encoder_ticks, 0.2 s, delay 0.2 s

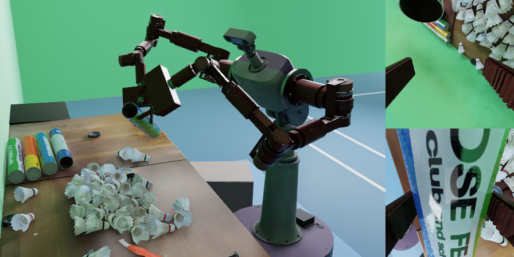R joints 65 41 -21 -99 117 54 -5, 623 -239 220, 25 49 -83, 76 -63 -14, 65. L joints -35 86 -35 -83 -57 73 99, 760 -21 369, 54 -62 -57, 7 71 -70, 79. Base. Camera 1462 1357 845, -53 -77 -34, -82 57 0
2793,2516,1813,916,3377,2667,1995,65,1655,3031,1648,1099,1400,2876,3177,79,0,0,2048

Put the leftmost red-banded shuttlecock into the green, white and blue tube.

2792,2514,1812,919,3377,2667,1993,59,1608,2991,1652,1219,1240,3021,3371,65,0,0,2048
